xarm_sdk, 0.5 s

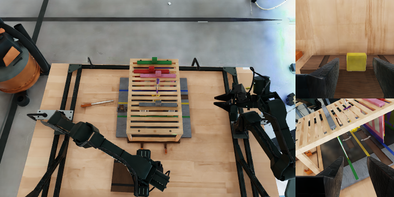R 72 -291 214, 18 91 -37, 90 -30 -31, 30. L -230 37 70, 0 0 -100, -100 3 0, 41. Camera -297 12 1047, 41 1 -91, 2 -100 0
right.set_servo_cartesian([72.3, -291.0, 214.2, -140.7, -61.2, 36.0])
right.set_gripper_position(319)
left.set_servo_cartesian([-230.2, 37.0, 69.8, 179.8, 0.2, -91.6])
left.set_gripper_position(437)

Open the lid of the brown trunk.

right.set_servo_cartesian([72.3, -291.0, 214.2, -140.6, -61.2, 36.0])
right.set_gripper_position(320)
left.set_servo_cartesian([-229.2, 37.3, 60.8, 179.5, 0.2, -91.9])
left.set_gripper_position(449)
